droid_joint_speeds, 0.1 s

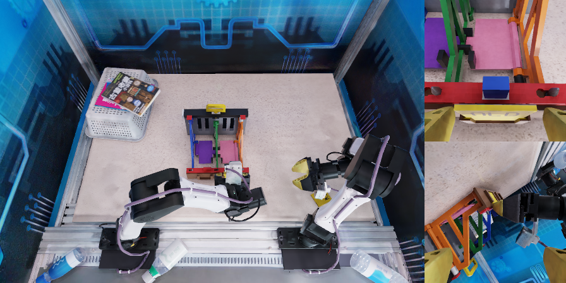R joints -32 106 52 -86 -51 67, 194 -273 110, 1 92 -40, -82 23 52, 72. L joints -77 115 66 -22 -54 -69, 214 -51 62, 82 -1 -57, 1 -100 2, 70. Camera -151 12 970, 49 1 -87, 0 -100 -1

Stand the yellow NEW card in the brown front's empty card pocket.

[-0.21, -0.05, 0.42, 0.10, 0.94, -0.86, 0.23, -0.05, -0.05, 0.01, -0.14, -0.03, -0.09, 0.24]
